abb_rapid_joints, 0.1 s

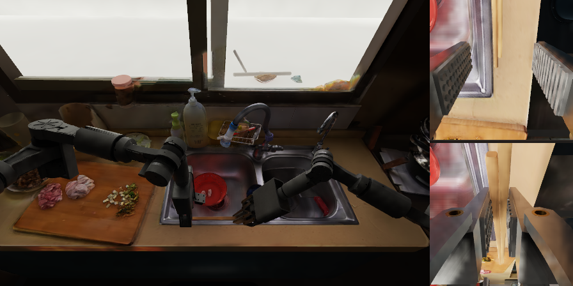R joints -72 75 57 -109 54 71 146, 347 -85 261, 0 54 -84, -100 0 0, 10. L joints 17 91 -15 -98 -68 89 -17, 342 77 301, 0 0 -100, -100 0 0, 48. Torso joints 186. Base. Camera 61 -3 938, 68 0 -73, 0 -100 1
T_ROB_R: MoveAbsJ [-71.7,75.0,56.6,-109.0,53.8,71.4,145.8], vmax, fine, tool0;
T_ROB_R: g_MoveTo 9.8;
T_ROB_L: MoveAbsJ [17.3,91.3,-15.3,-97.6,-68.5,89.0,-17.2], vmax, fine, tool0;
T_ROB_L: g_MoveTo 47.9;
Set_torso [185.9];
Set_base [0.0,0.0,0.0];

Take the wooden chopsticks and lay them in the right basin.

T_ROB_R: MoveAbsJ [-71.6,74.3,56.3,-108.1,55.5,71.1,143.8], vmax, fine, tool0;
T_ROB_R: g_MoveTo 2.7;
T_ROB_L: g_MoveTo 49.6;
